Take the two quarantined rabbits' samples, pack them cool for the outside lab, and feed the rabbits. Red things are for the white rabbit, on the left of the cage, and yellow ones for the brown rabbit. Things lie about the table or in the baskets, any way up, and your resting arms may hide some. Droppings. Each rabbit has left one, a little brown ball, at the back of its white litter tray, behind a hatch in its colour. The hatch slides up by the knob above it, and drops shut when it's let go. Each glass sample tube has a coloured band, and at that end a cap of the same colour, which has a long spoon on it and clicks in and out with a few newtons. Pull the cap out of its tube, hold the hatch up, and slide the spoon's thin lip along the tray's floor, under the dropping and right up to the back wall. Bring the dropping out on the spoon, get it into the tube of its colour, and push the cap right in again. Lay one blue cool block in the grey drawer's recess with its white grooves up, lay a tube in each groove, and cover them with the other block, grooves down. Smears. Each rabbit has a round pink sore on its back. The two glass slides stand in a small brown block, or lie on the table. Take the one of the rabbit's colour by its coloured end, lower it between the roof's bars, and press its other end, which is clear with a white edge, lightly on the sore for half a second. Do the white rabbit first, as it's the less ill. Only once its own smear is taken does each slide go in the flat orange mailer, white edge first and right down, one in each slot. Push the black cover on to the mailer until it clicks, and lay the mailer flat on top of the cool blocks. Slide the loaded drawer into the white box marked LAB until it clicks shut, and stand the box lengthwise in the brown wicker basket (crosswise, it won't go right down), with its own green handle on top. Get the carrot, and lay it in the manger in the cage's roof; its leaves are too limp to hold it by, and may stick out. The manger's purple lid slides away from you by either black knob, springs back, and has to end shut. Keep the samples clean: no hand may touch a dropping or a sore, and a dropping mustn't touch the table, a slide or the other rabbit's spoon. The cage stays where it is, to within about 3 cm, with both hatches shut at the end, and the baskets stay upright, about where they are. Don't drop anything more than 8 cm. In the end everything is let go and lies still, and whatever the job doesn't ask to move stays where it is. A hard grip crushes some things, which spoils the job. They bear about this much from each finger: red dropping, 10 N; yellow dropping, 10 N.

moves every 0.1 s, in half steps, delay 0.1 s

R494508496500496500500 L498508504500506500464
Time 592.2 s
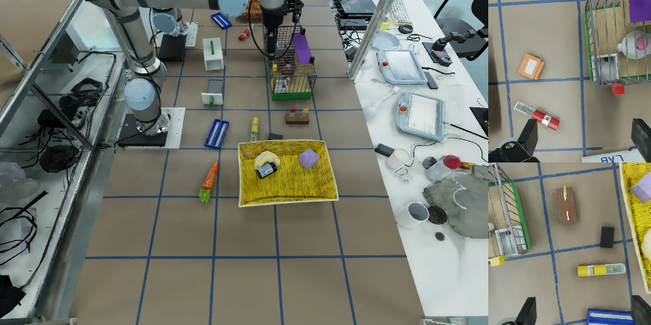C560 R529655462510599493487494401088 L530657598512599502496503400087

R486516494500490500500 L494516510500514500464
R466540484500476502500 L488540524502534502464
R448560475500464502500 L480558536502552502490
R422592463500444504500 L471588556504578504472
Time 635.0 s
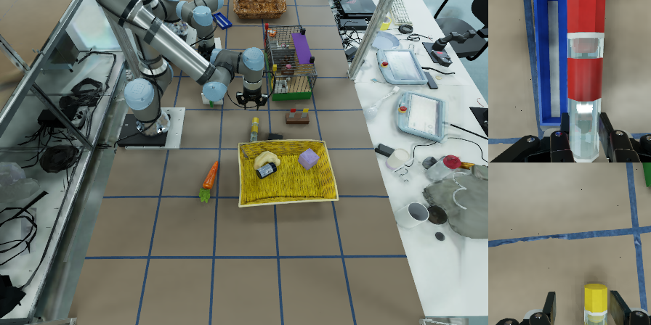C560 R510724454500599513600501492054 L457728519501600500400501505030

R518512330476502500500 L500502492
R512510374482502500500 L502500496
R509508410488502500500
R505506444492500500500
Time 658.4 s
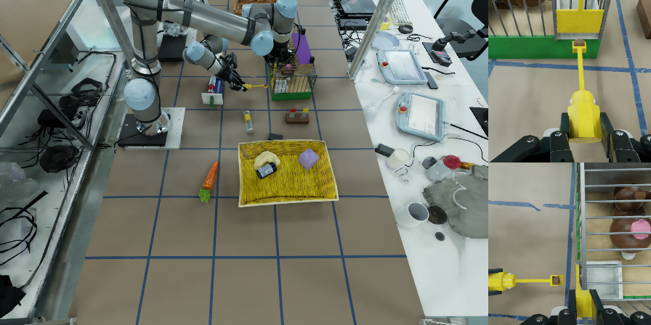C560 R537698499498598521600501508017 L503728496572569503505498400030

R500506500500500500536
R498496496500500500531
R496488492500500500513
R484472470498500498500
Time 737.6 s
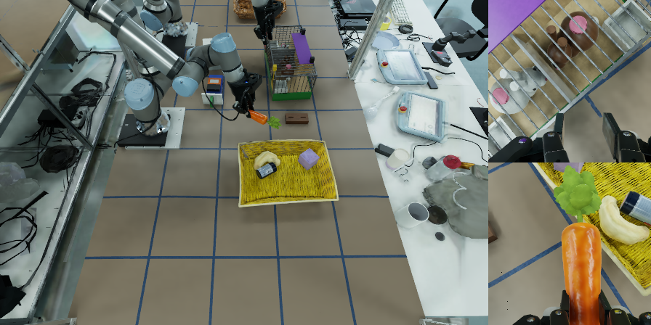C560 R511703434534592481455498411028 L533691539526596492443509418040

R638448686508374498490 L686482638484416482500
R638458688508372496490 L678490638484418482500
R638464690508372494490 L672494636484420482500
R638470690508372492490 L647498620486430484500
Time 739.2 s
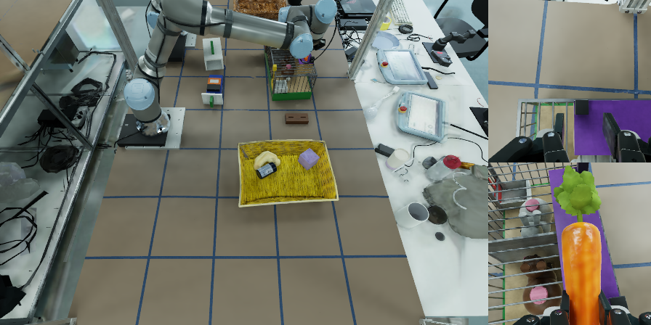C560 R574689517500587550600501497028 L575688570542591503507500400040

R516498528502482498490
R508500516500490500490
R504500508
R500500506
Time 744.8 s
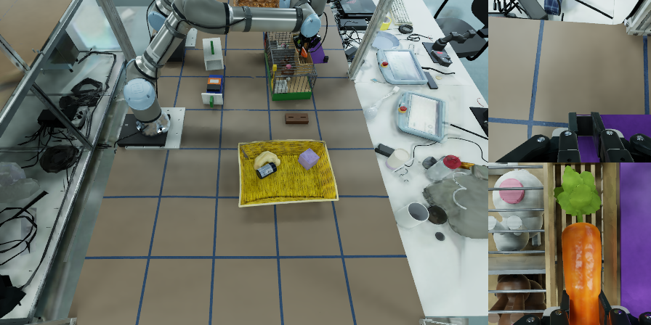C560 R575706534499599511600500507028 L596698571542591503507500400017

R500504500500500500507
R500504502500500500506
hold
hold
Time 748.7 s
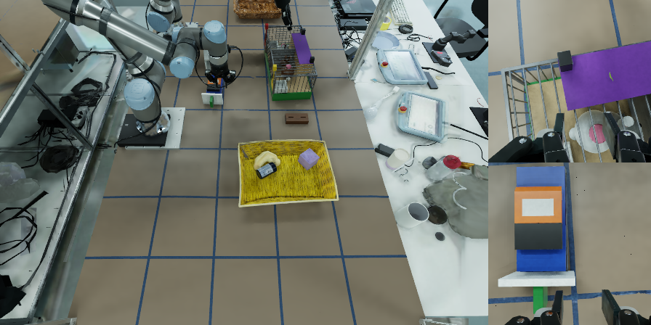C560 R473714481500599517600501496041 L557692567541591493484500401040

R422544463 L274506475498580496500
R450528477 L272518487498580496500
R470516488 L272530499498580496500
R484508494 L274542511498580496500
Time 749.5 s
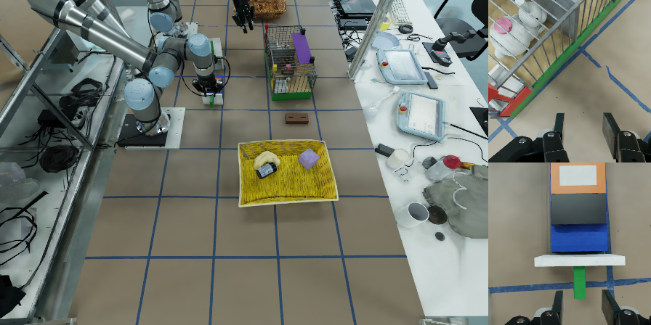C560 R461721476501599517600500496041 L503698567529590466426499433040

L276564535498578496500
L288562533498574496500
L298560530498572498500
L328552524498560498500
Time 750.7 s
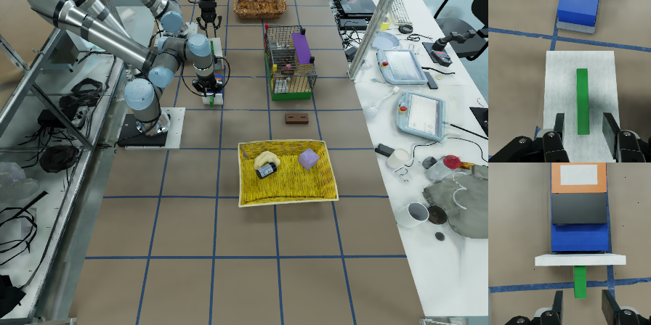C560 R460721476500599517600500496041 L455712575506588453401500486040

hold
hold
R500510502 L498510494
R500520504 L500518490
R502542508 L502538480
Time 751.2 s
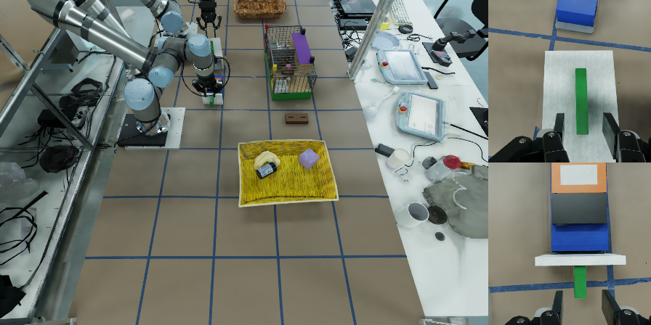C560 R460721476501599517600500496041 L455712575506588453401500486040

R500560512 L504554470
R500568512 L504560468
R500568514 L504562466
R500554510 L502550472
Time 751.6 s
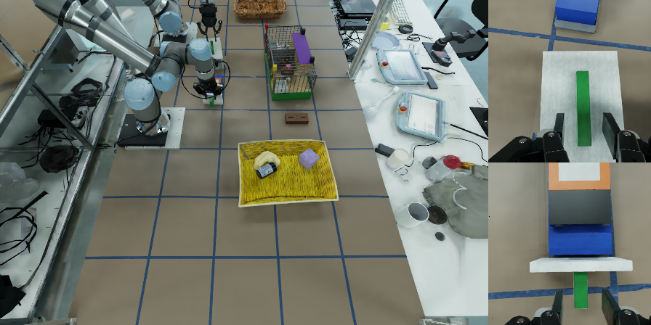C560 R461727477501598517600500496041 L456717572506588453401500486040

R500540508 L500536480
R500524504502502500460 L500522488500498500460
R500514502502502500460 L500512492500498500460
R500508502502502500460 L500506496500500500460
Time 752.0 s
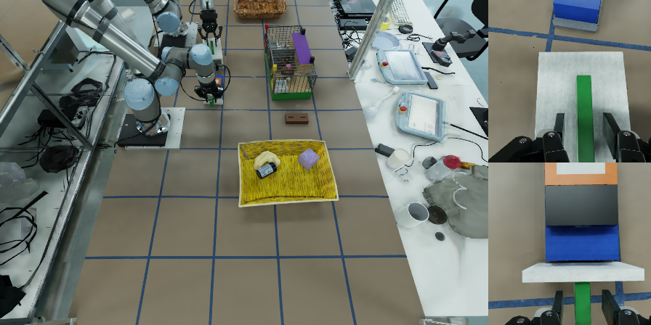C560 R461732478501598517600500496041 L456722569506588453401500486040

R500504500 L500504498
R500502500500500500471 L500502498500500500468
R500502500500500500485 L500502498500500500483
R500502500500500500485 L500502498502500500485
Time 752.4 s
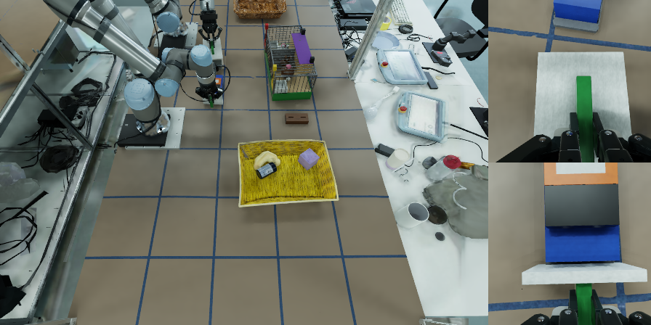C560 R461733478501598518600500495015 L456723569506588453401500486015

R500502500500500500485 L498502500502500500485
L498502500502500500485
L500498500
L500496498
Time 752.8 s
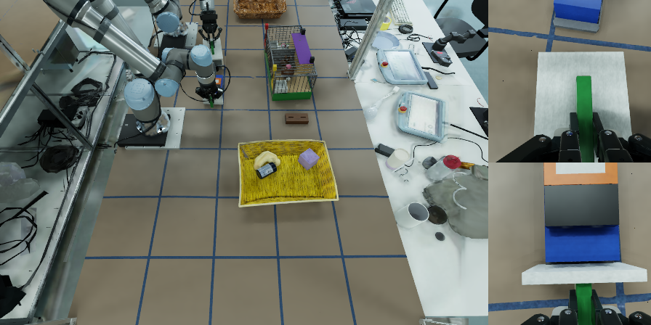C560 R461733478501598518600500495015 L456723569507588454401500486015

L510494484500508500490
L520490472500514500490
L535490456500522500490
L545492441500530498490
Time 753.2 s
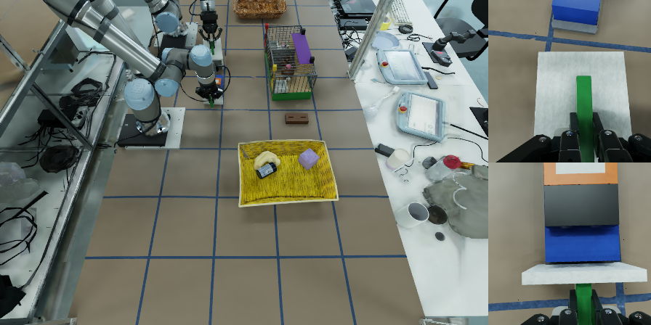C560 R461733478501598518600500495015 L457722567505588454401500489015

L545498441500530498490
L543502443500528498490
L531506458500520500490
L522508472500514500490
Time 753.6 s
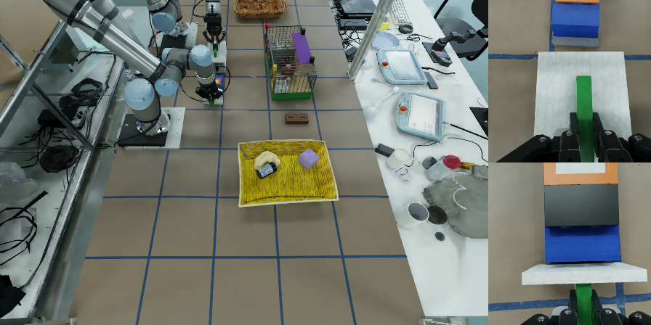C560 R461733478501598518600500495015 L462722561500588453400500500015

L514506484500508500490
L508504492
L506502496
L504500498
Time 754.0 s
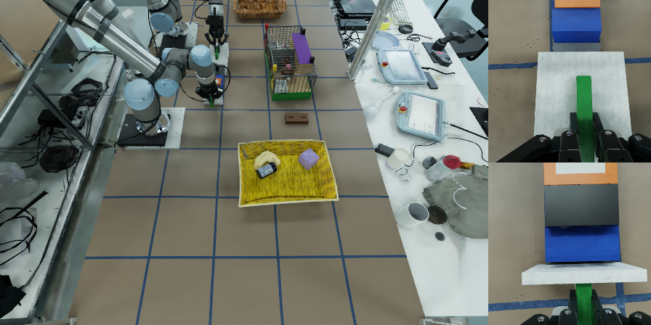C560 R461733478501598518600500495015 L463723558498588453400500505015

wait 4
R498498500
R498494500
R498494504
R500494510
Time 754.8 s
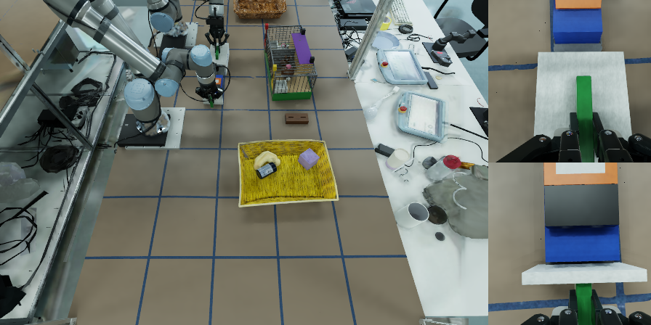C560 R461733478501598518600500495015 L464723558497588453400500505015

R502494522
R504494534
R504496542
R505496546
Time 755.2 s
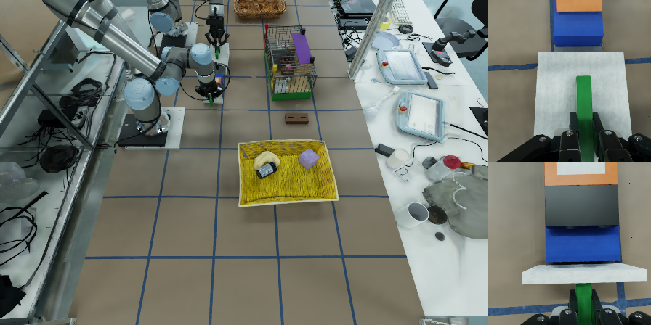C560 R460732480500598518600500495015 L464723558497588453400500505015

R505498546
R505498544
R505498550
R505500554
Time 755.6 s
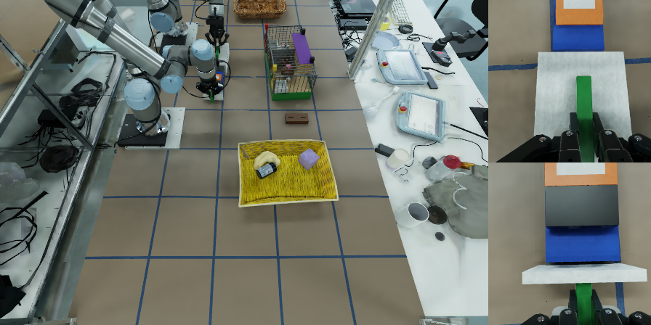C560 R461732486500598518600500495015 L464723558497588453400500505015

R505500570
R505500582
R505500594
R507498600
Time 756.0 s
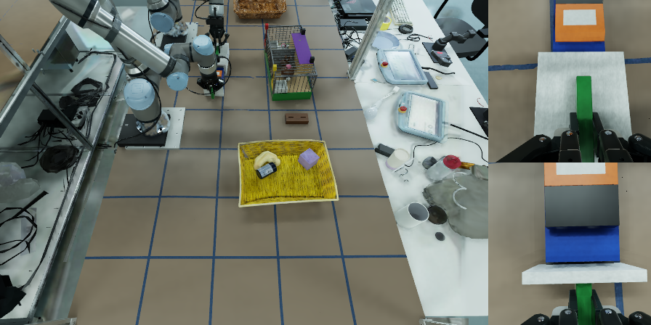C560 R461732493500598518600500495015 L464723558497588453400500505015

R507498604
R507498608
R507500608
R505500610
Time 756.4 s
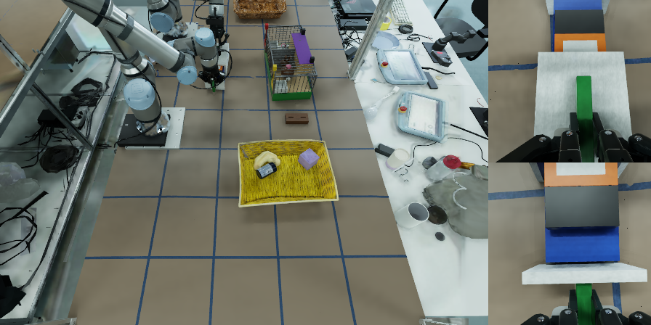C560 R462732505500598518600501495015 L464723558497588453400500505015

R505500608
R505500608
R505500596
R505500584
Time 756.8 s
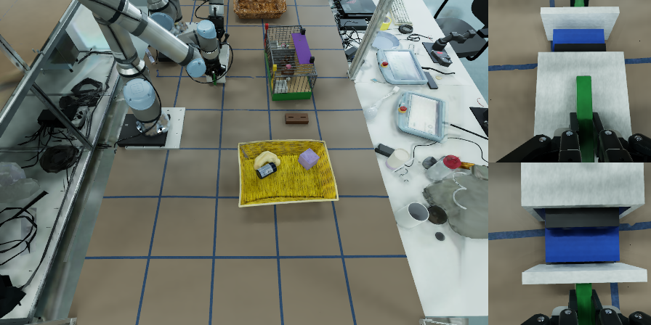C560 R462732518500598518600500495015 L464723558497588453400500505015

R505500566
R505500552
R504500540
R504500532
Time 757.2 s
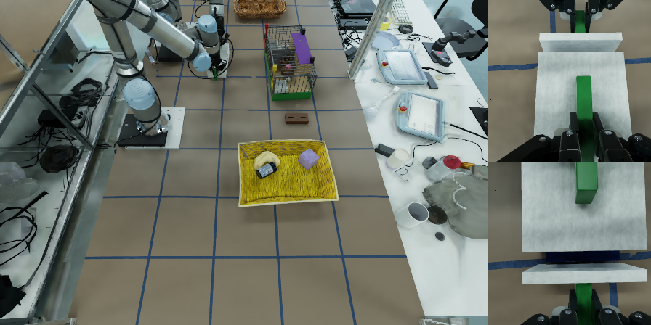C560 R463732527500598518600500495015 L464723558497588453400500505015

R502500524
R502498520
R502498514
R502498510
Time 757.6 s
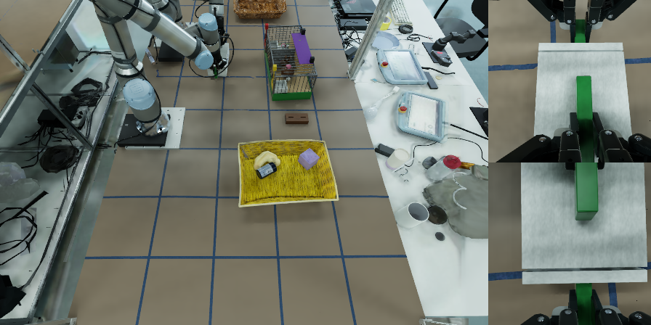C560 R463732530500598518600500495015 L464723558497588453400500505015

R502500506
R502500504
R502500504
R502498504
R502498504
R502498504
R502498504
R502498504
R502498504
R502498504
R502498504
R502498504
R502498504
R500498504
R500498504
R500498504502500500525
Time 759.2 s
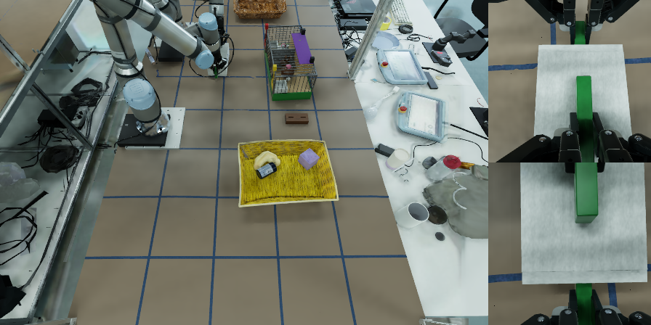C560 R463732530500598517600500495015 L464723558498588453400500505015

R502498504502500500525
R500492500502500500525
R500486494502500500525
R502464470500500498521
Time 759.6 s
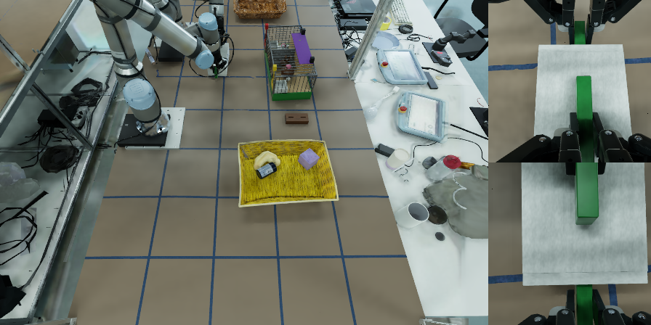C560 R463732531500598518600501495028 L464723558498588453400500505015

R501442448
R513422420 L500498500
R525406398 L500496502
R545402377 L502482510
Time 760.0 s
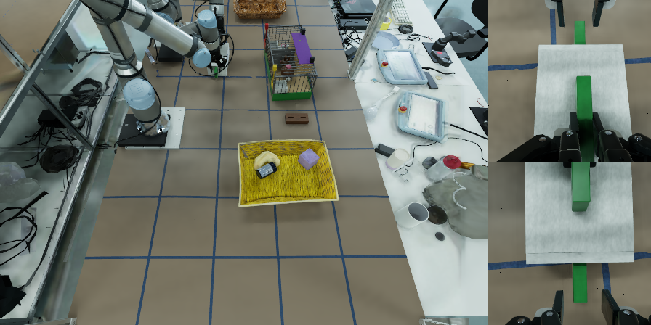C560 R464726525501598518600500495040 L464723558497588453400500505015

R560400365 L504468520500496500490
R570406363 L519454546500490498490
R576412365 L529442568500482498490
R565428387 L549442597500470498490
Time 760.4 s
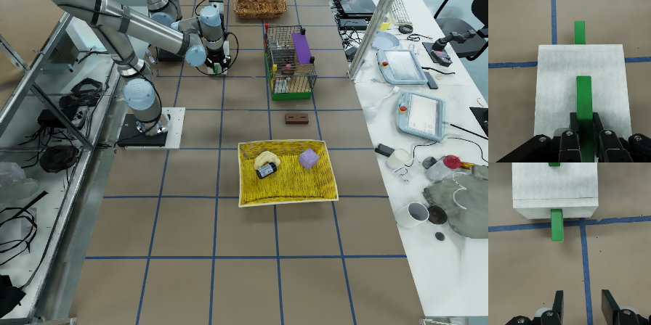C560 R470714510501598518600500495040 L464720560498588453400500504015

R553442409 L565442621500460500490
R535462440 L582446645500450500490
R522476464 L594450663500444500490
R512486482 L602454673500438500490
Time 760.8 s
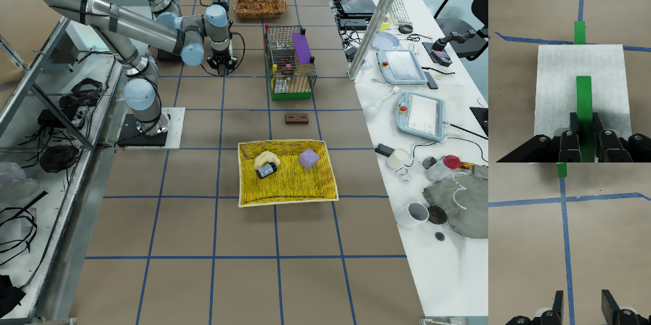C560 R477707498501598518600500495040 L471713574505588454401500488015

R506492492 L606456681500436500490
R504496496 L608456683500434500490
R502498498 L608456685500432498490
L608456685500432498490
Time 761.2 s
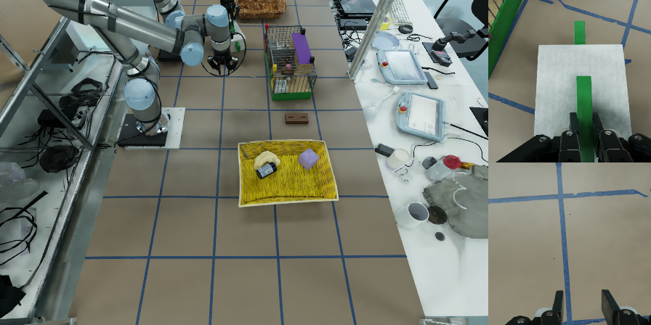C560 R478706497501598518600500495040 L484708595517589457407500463015

L608456687500432498490
L608458687500432498490
L606458689500432500490
L600464691500432500490
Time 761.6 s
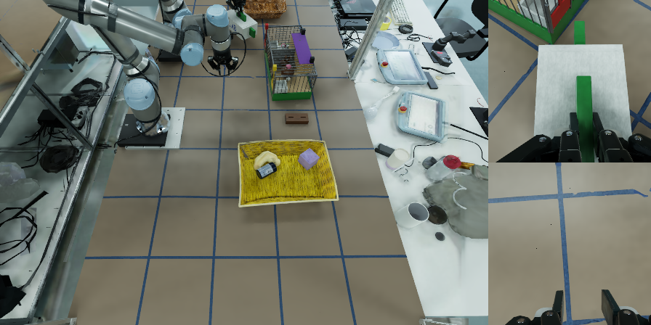C560 R478706496501598518600500495040 L497703617529588463421500439015

L594468695500432500490
L584476701500432500490
L574482705500432500490
L566488709500432500490
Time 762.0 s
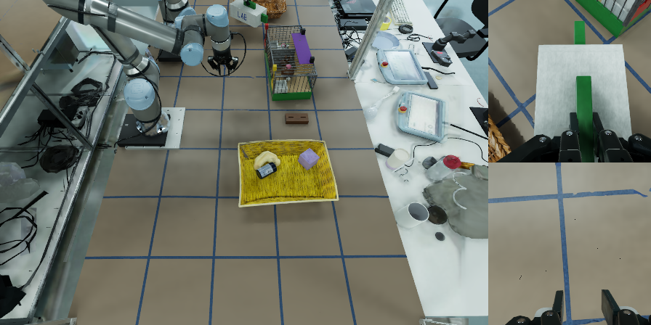C560 R478706496501598518600500495040 L509700640537589473442500419015

L561492711500432500490
L557494713500432498490
L555496713502432498490
L550498701502436498490
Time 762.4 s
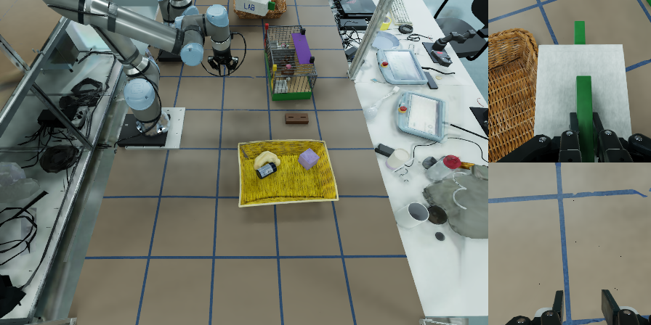C560 R478706496501598518600500495040 L516699665543589484467499406015

L546498687502440500490
L538498656500452500490
L529498626500460500490
L521498588500472500490
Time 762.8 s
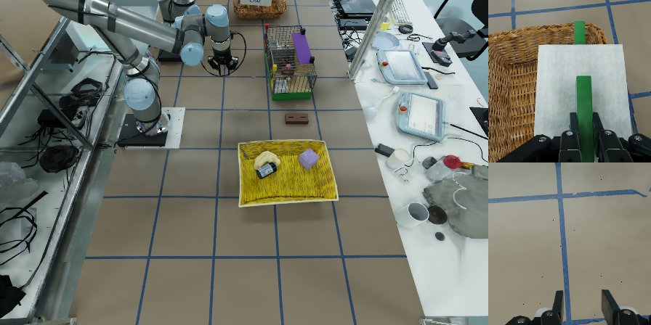C560 R478706496501598518600500495040 L522699687546589495491500400015

L513498556500482500490
L508496534500490500490
L504496518
L502496510
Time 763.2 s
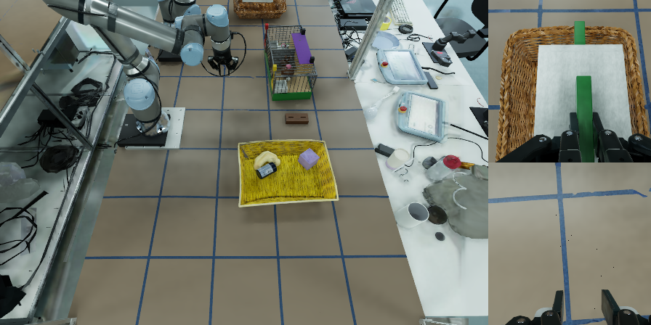C560 R478706496501598518600500495040 L524699695546589499500499400015

L502496506
L500498504
L500498504
hold
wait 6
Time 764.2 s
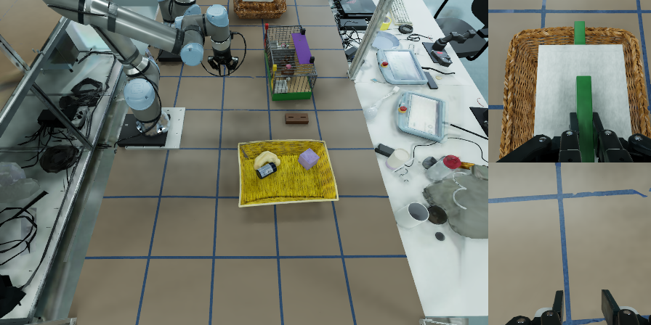C560 R478706496501598518600500495040 L524698696546589500501499400015

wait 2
L500508498
L500518498
L500540498
L500564498
L500582498
L500594498
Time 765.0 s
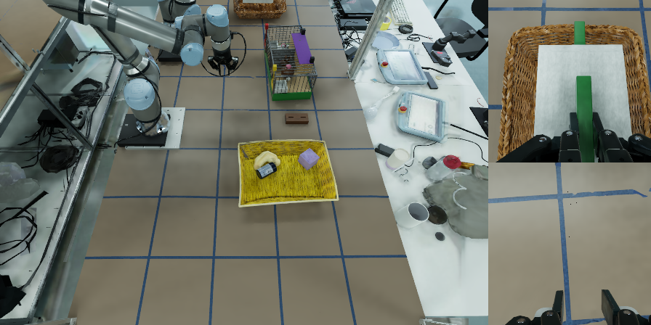C560 R478706496501598518600500495040 L524702696546589500501500400015

L500590498
L500582496
L500566496
L500552496
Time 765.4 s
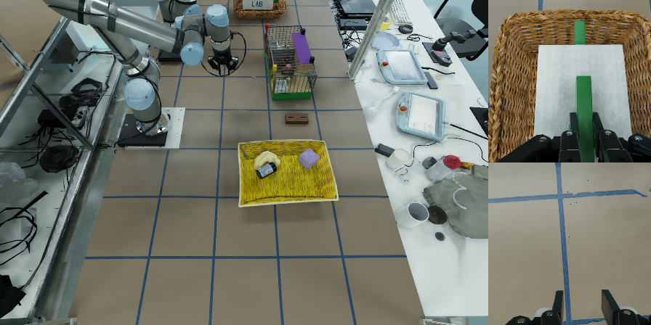C560 R478706496501598518600500495040 L524712696546589500501500400015

L498540496
L498532498
L498524498
L498518498
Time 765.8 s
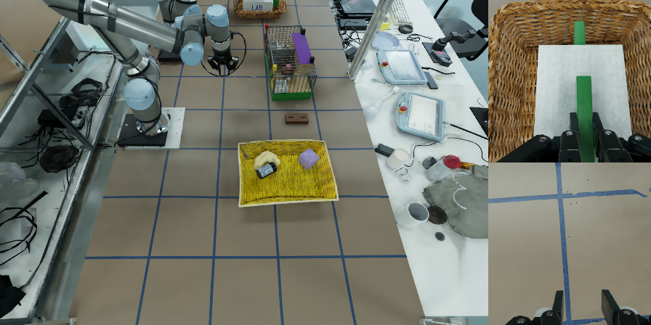C560 R478706496501598518600500495040 L524718696546589500501500400015

L500512498500500500525
L500506498500500500525
L498506496500500500525
L498504496500500500525
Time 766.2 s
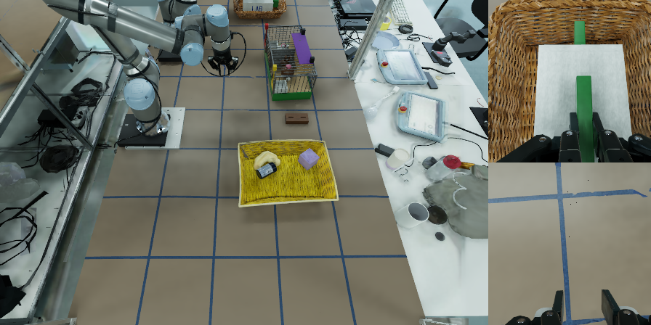C560 R478706496501598518600500495040 L524719696546589500501500400015

L498504496500500500524
L498504496500500500508
L498504496
L498504496
